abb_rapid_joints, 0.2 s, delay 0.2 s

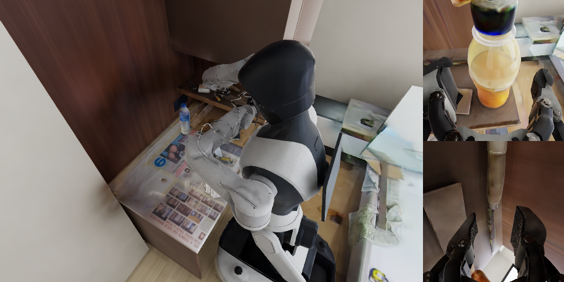R joints -127 103 70 -86 66 18 55, 446 -475 295, -6 -78 -63, -5 -63 78, 43. L joints -3 -107 5 -80 7 1 -4, 210 -409 330, -12 -98 -18, -99 12 0, 91. Camera -55 583 1099, 34 -57 -74, -86 -52 0
T_ROB_R: MoveAbsJ [-126.8,102.7,69.5,-85.7,66.0,17.8,54.9], vmax, fine, tool0;
T_ROB_R: g_MoveTo 43.4;
T_ROB_L: MoveAbsJ [-2.6,-107.5,5.0,-80.3,6.8,0.9,-4.4], vmax, fine, tool0;
T_ROB_L: g_MoveTo 90.8;

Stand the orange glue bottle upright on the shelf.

T_ROB_L: MoveAbsJ [-5.6,-98.2,1.8,-91.5,4.8,2.4,-6.9], vmax, fine, tool0;
T_ROB_L: g_MoveTo 91.8;
